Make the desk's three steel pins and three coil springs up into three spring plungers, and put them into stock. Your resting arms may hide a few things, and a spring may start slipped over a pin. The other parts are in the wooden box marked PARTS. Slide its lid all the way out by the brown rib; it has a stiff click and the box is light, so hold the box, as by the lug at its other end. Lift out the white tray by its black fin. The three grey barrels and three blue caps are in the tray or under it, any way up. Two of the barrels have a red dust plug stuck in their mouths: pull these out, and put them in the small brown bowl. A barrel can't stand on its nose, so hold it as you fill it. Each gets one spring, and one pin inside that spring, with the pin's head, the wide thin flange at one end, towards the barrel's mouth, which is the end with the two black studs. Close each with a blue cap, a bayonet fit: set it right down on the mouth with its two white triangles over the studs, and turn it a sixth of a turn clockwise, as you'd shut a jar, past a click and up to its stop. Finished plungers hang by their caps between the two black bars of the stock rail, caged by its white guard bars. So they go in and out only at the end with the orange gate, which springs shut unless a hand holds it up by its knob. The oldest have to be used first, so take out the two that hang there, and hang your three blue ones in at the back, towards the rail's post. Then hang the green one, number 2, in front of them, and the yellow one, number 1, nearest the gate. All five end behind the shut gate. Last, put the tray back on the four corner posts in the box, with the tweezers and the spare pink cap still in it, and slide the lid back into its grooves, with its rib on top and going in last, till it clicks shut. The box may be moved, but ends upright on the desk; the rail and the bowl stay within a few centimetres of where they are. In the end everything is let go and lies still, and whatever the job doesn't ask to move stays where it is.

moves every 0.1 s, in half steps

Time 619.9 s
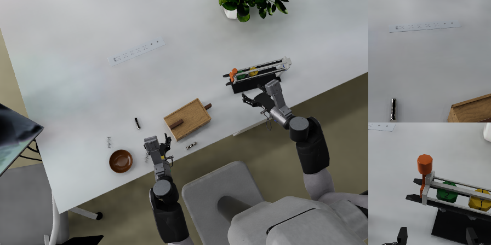C577 R570735339457555572586500551071e634733229 L472743291480560577596497527071e502730167

R494502499499494493467 L503500503494506504470
R487504499496488485467 L506500507489514506470
R479504502494482480479 L510496513483522508481
R472502503495476476495 L509496515480524511500
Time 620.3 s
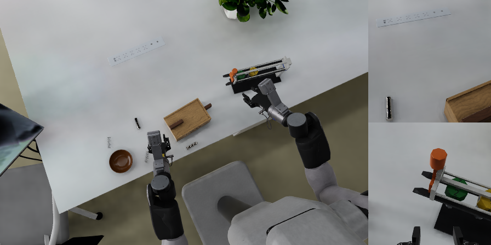C577 R566737338456562565580494560039e638730239 L474744293487568573599503516042e492727171

R472502503496474474500 L507492518482528512500
R480506504493474471500e609396647 L502494514481528513500
R484508506493470466500e583388642 L499494513481528513500
R490506513497468468500e553388627 L500494515481530513500e397408539
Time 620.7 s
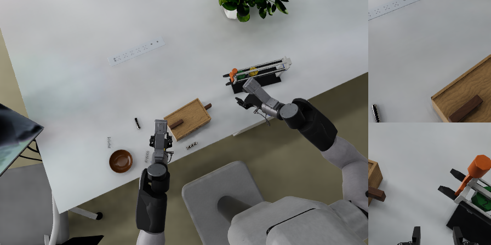C577 R560739336455574551564486576039e653714262 L477743295497577564599509493042e468713177

R487498518499470473500 L500494515482530512500
R480500511496470479500 L500492515484532511500
R478498510496470480500 L502492516486532507500
R478500510497470483500 L500492515486530507500
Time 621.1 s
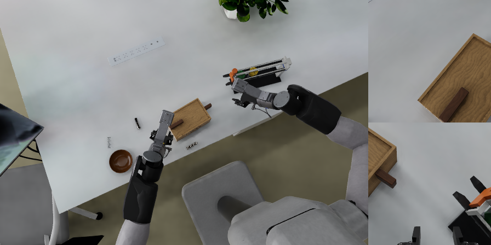C577 R555741336457582537541482589039e655698278 L480743298508584554594511468042e455697185

R475498511496470485500e486418562 L502492516489532506500e461416544
R476498509496470485500e479418556 L503492517489532504500e468420543
R479496513498468486500 L495492515489532506500
R475496511495466487500 L503492519489532504500
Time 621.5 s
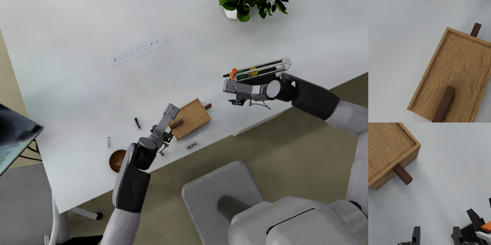C577 R550742335459588521516484597039e650684289 L482743300518589543583509445042e450684193

R474500508494466489500 L505494518490532502500
R473498507495468491500 L508494517492534499500
R473502506494468493500 L505494518493534497500
R472502505494466495500 L505494518495534498500
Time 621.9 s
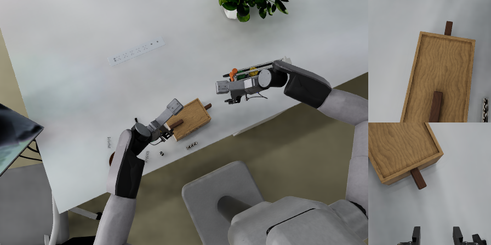C577 R545743335460592506490489599039e642677295 L484742303530590531566504425042e450677202

R473504506493466497500 L506496516495534498500
R472504505493466497500 L508496517495532496500
R474506504493470497500 L503498512496518498500
R477504503494474499500 L498500505
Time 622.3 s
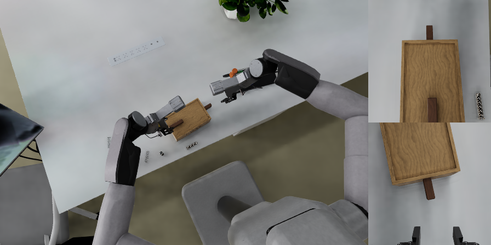C577 R540744335462592492469495595039e633674298 L485741305536590523552501415042e452674209

R483504503496480500500 Le498484504
R489502504498490499500 Le497482501
R490502502497488501500 L496498500
R487504499495484502500e467484505
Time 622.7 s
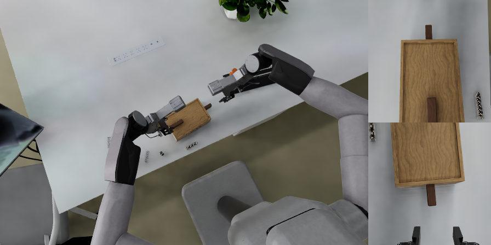C577 R537745335463591485457498590039e627673299 L486741305536591522552500414042e451672210

R487506501496484500500e460482506
R489502506498482499500
R492500503498490499500
R497500503 Le498488499
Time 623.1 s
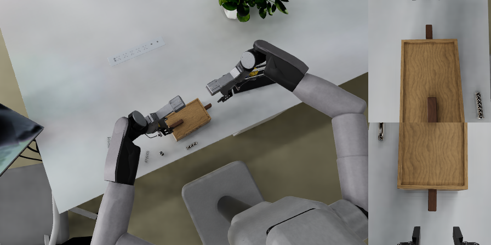C577 R535745335464591478448500585039e620671300 L486741305536590522552500415042e451672210

Le498490499
hold
hold
hold
R491524491 L509522504
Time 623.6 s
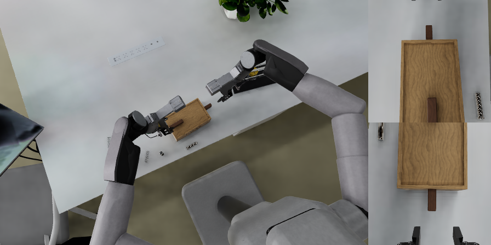C577 R534746335464591478448500585039e619672300 L486742305536590523552501415042e452671210

R482548486 L519544511
R481564478 L529558509
R483560479 L527554508
R484550482 L522546505
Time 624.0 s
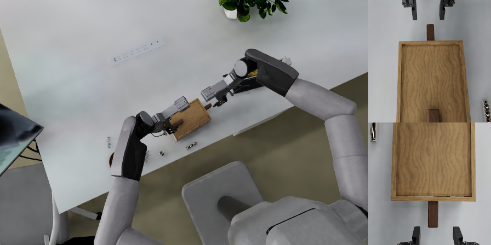C577 R531756332464591479448500585039e616676299 L490751308536591523552501415042e453675213

R487540485499500502500 L518536504
R493524490 L513522501
R495520491e493496501 L510518502
R492518494e488494501 L507520503
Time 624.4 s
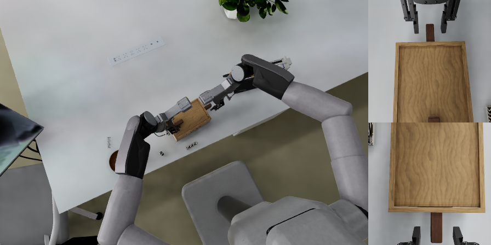C577 R529761330463590478449500586039e614678299 L492755309536590523552501415042e455677215

R496518498 L508520501
R495514498 L508518501
R495510496 L506510501
R495512496 L504512500
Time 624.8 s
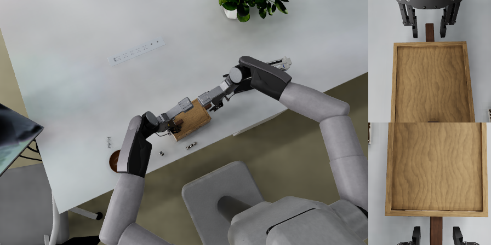C577 R528764330464591478448499585039e612679298 L493757309536590523552501415042e456679216

R495514496 L505514502
R496516494 L508518501
R495512496 L506514501
R499508497500500500467 L503510499500500500465
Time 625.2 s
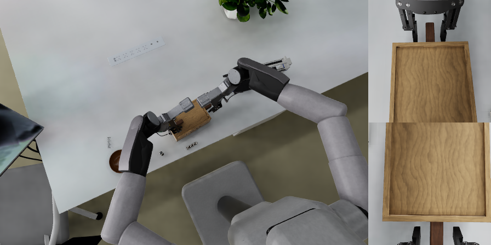C577 R527766329464591478448500586032e611680298 L494760310536590523552501415035e456679217

R501504498500500500467 L503506499500500500465
R501502498500500500480 L503504499500502500479
R501502498500500500492 L501502498500502500492
R501502498500500500492 L501502498498500499492
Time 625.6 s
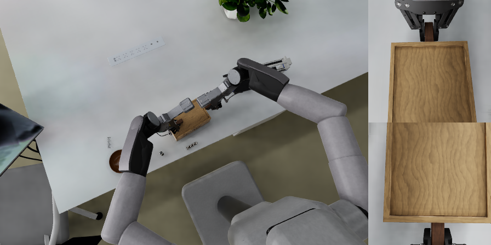C577 R527766329463591478448499586014e611680298 L494760310536590523552501414016e456680217

R501502498500500500492 L503502499498500499492
hold
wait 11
L495502496
L490502493
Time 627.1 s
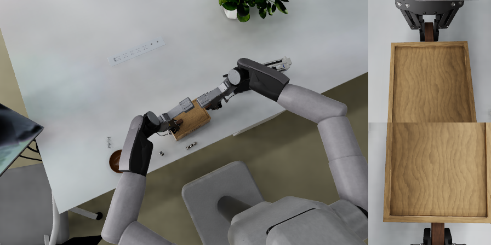C577 R527766329463591479448499586014e612680298 L494760310536590522551500414016e456680216

L478502486
L466502478
L451502472
R503502503 L444502468
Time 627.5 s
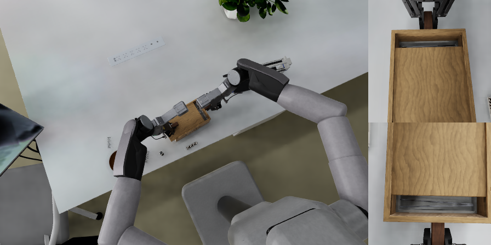C577 R526766329463590478448499585014e612680298 L487760305537590522551500414016e454679212

R503502503 L441502465
R503502503 L434502462
R503502503 L432502461
R503502503 L432502461
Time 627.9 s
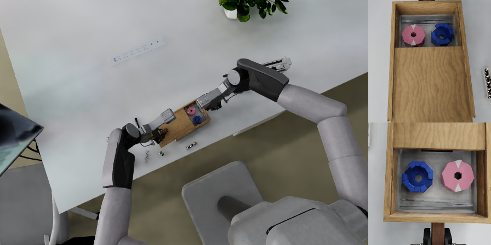C577 R526766329463590478448499585014e611680298 L477760299537590522551500414016e451677206

R503502503 L431502458
R503502503 L431502458
R503502503 L457500474
R503502503 L463500479
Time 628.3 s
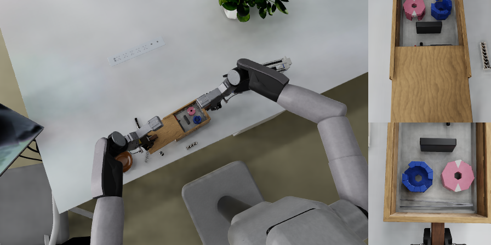C577 R526766329463590478448499585014e611680298 L465760292537590522551500414016e449676200

R503502503 L462500477
R503502503 L455500473
R503502503 L473500486
R503502503 L481500489
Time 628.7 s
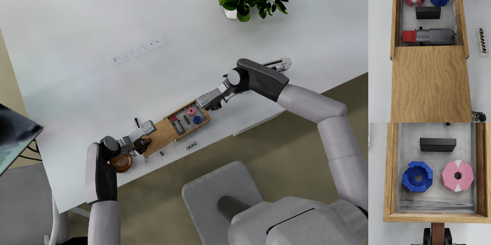C577 R526766329463590478448499585014e611680298 L459760288537590522551500414016e448675197

R503502503 L479500488
R503502503 L475500487
R503502503 L481500489
R503502503 L484500491
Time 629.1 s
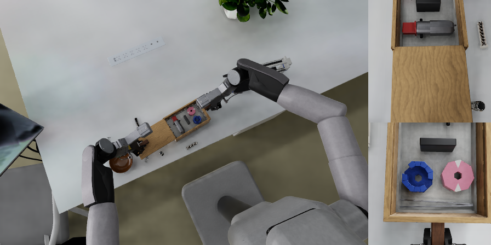C577 R526766329463590478448499585014e611680298 L456760286536590522552500414016e448675196

R503502503 L486500492
R503502503 L485500489e497486497
R503502503 L485500489e497484497
R503502503 L486496498
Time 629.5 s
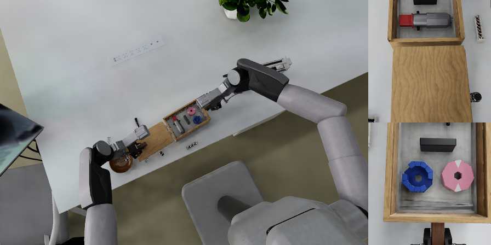C577 R526766329463590478448499585014e611680298 L453761284537591521551499414016e448673195

R503502503 L492494503
R503502503 L497496503
R503500503 L499496502
R503500503 L499496502
R503502503 L499496502
R503502503 L498496504
R503502503 L498496504
R503502503 L499498502
R503502503
R503502503
R503500503
R503500503
R503502503
R503502503501502498524 L471500496499492502490
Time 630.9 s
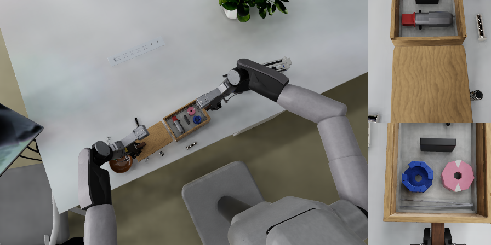C577 R527766329463591478448499585017e611680298 L452761284536591522552500415016e447673195

R503502503501502498524 L442502492497484503490
R499498502500500500518 L433506498494472504490
R497496501 L441508509491466505490
R497496501 L474508528493464506490
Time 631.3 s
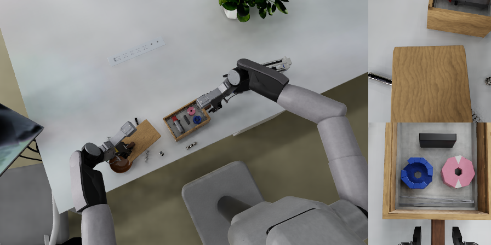C577 R527767329464591479448500586037e611680298 L439762285528593524569498428016e448673196

R497496501 L501506542496464505490
R497496501 L524508548495466502490
R497496501 L530512551494464504490
R497496501 L535510553497466503490
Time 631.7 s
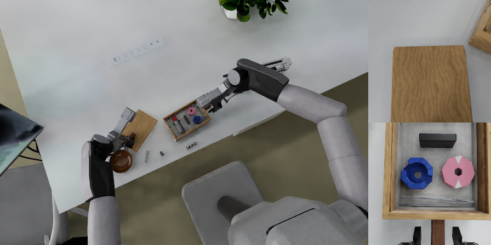C577 R527767329464591479448500586037e611680298 L441763293518594527585499448016e449674201

L540510553497466501490
R503484503 L540512553498464504490
R508472506e510474507 L542512554499464502490
R517454512499500502500e520466509 L544512553500466500490
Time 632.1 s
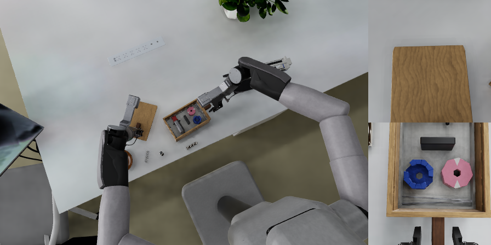C577 R527764329464590478448500586037e612678299 L447765305507595530596501473016e452680207

R523442517499500502500 L540512553502464501490
R519432515495500511500 L540512548502466501490
R514428513493500516500 L539514546503468499490
R512446512494502513500 L531512534503478497490
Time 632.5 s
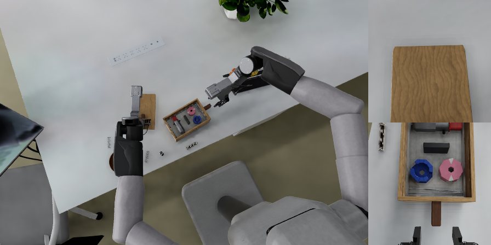C577 R532751332457587474448500586037e620672300 L454766316497594533600503501016e460691215

R509444510492502514500 L530512531502478496490e525518527
R510434507489500519500 L526510536503472499490e531518534
R511442514493502516500 L522504534504478502490
R509472510497502507500 L530508540505474498490
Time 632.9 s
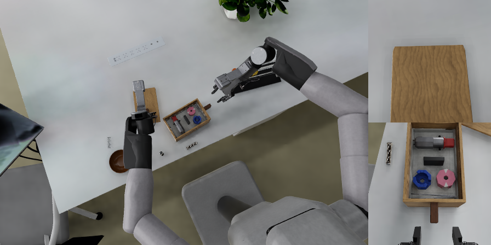C577 R534740333449580469448500586037e624671300 L458767322491594534599503516016e466695220

R501492503e499484502 L532514547506466501490
Re497482503 L545514551507466499490
L541514545508470497490e546506540
L527510532505480498490e526496529
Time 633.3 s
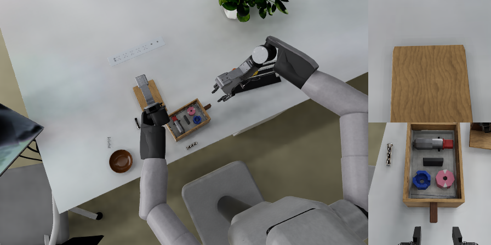C577 R534739333448580469449500586037e624668300 L464770332482592536591501542016e477700229

L512510523504486502490
L513514521504486500490
L513516515503488499490
Re495486502 L510514513502492501490
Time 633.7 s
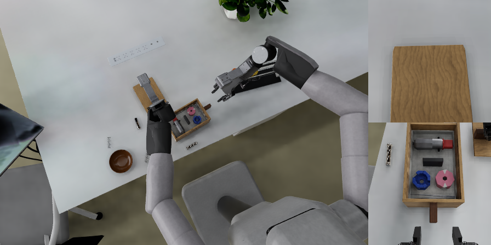C577 R534739333448579469449500586037e624668300 L466772336479591536587500550016e482700233

Re495484502 L507508510502494501490
L506508505
L502512501
L500516500
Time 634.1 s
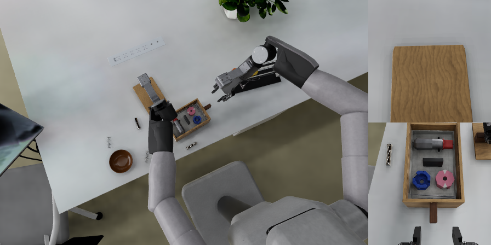C577 R534739333448580469449500586037e624666300 L467774337478590537585500552016e484700234

L502518501
L504512500
L503504499
hold
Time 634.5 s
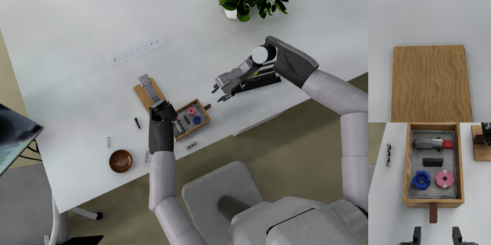C577 R534739333448580469449500586037e624666300 L467776337478590537585500552016e484700235

hold
hold
L500502500500502500525
L500502500500502500525
L501502498500500500519
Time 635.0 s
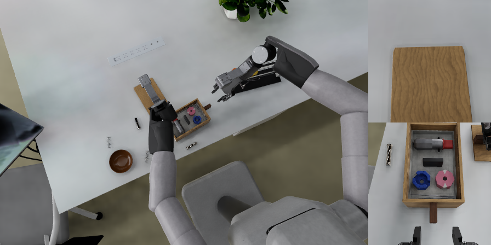C577 R534739333448580469449500586037e624666300 L467776337478590537586500552036e484700235

hold
hold
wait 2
L502488495
L505474489
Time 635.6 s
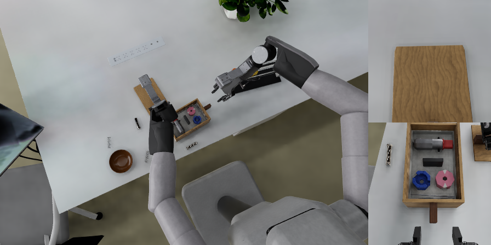C577 R534739333448580469449500586037e624666300 L467775337477590537585500552039e484700234

L517456481
L527446473
L550442461501502498487
L567440453503502499487
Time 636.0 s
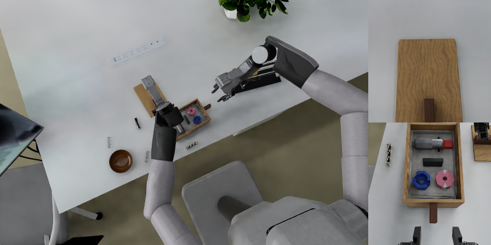C577 R534739333448580469449500586037e624666300 L472765330477590536585501553035e480704228

L568452456503502499491
L559462461
L552466462
L555472461
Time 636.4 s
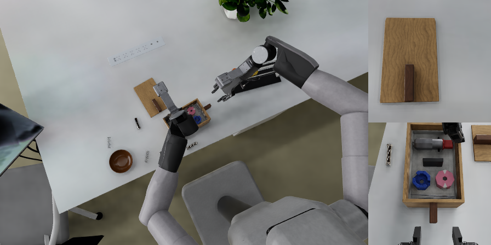C577 R534739333448580469449500586037e624666300 L488756320480591537585497553027e475705222

L535472461500502509500
L544478460501504507500
L548488460502504505500
L551500459e481450513
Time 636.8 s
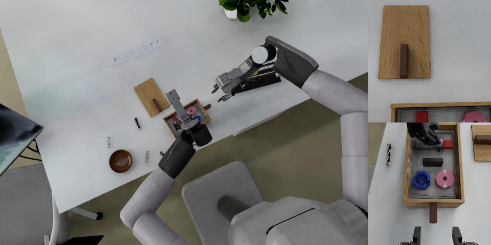C577 R534739333448580469449500586037e624666300 L498753311478590537585499553027e466691223

L548506462
L529502478
L524504480e498478510
L526506481e499476513
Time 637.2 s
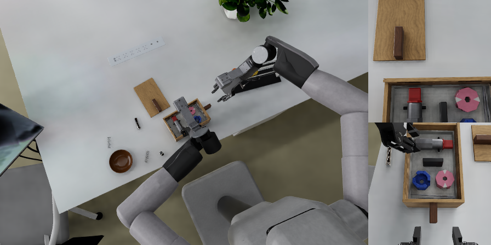C577 R534739333448580469449500586037e624666300 L504755305477590537585500553027e464687225

L525504483
L524504486
L518504488
L515504491e501480513
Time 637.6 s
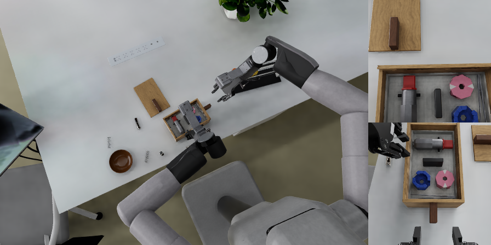C577 R534739333448580469449500586037e624666300 L508756302478590537585500552027e465685226

L512502492e502476514
L511498496
L514500493
L514502493
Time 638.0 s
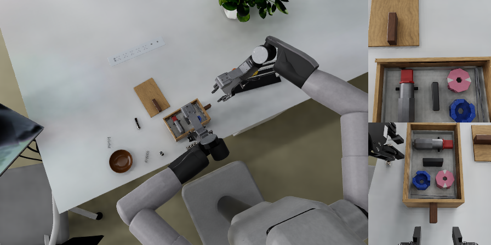C577 R534739333448580469449500586037e624666300 L510756301477590537585500552027e465683228

L508502497e502484510
L504502500e502484510
L500496504
hold
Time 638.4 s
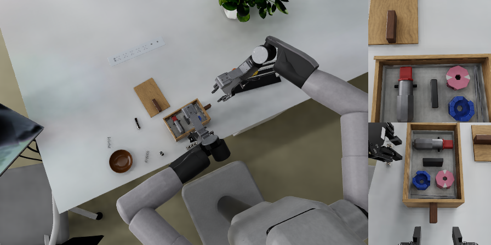C577 R534739333448580469449500586037e624666300 L511757300477590537586500552027e465681229

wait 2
L489504526
L478510549502500501500
L469514560
L471516555
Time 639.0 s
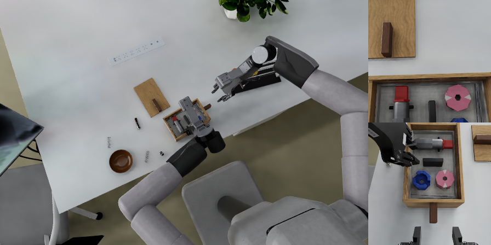C577 R534739333448580469449500586037e624666300 L508759308477590538586500551027e467681231

L475512546
L481510538
L489504524
L494510513
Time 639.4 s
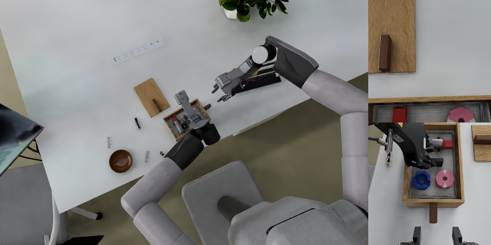C577 R534739333448580469449500586037e624666300 L504762315477590538585500552027e469681233

L498518510
L498522505
L497520501499502502500
L499516502
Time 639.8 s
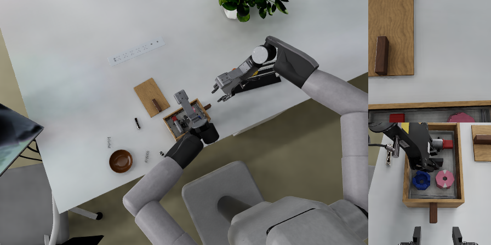C577 R534739333448580469449500586037e624666300 L503765317477589538586500552027e470683233

L500518500
L501518498e504518495
L501516498e502518495
L502510496498500499474
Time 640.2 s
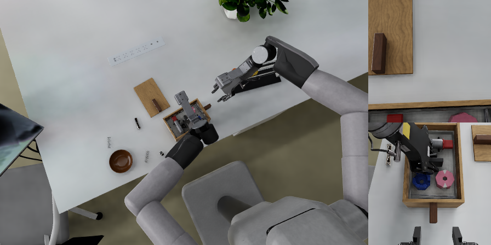C577 R534739333448580469449500586037e624666300 L503767317477589538586500551021e471685233

L500504500500500500474
L500502500500500500486
L500502500500500500491
L500502500500500500491
L500502500500500500491
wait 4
L500488500
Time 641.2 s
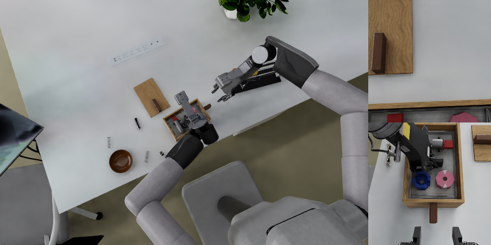C577 R534739333448580469449500586037e624666300 L503768317477589538586501551010e471685233

L500476500
L499456502
L498442504
L497436503
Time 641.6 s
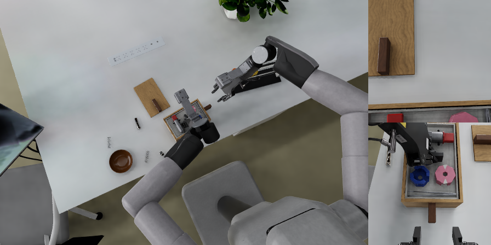C577 R534739333448580469449500586037e624666300 L503760316477590538586501551010e469682232

L495436502
L472448490
L451458478
L447470476
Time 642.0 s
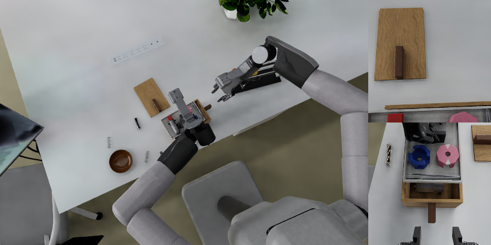C577 R534739333448580469449500586037e624666300 L497751313477590538586501551010e463678228

L450472475
L445474471
L446476474
L446474474
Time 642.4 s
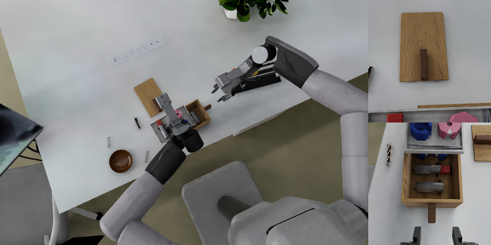C577 R534739333448580469449500586037e624666300 L487747307477590538586501551010e456674219

L443472470
L444474473
L446474474
L445472471
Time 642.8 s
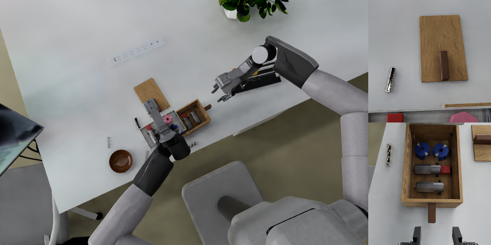C577 R534739333448580469449500586037e624666300 L476743300477590538586501551010e451671208

L446474474
L446474474
L443474470
L444474473
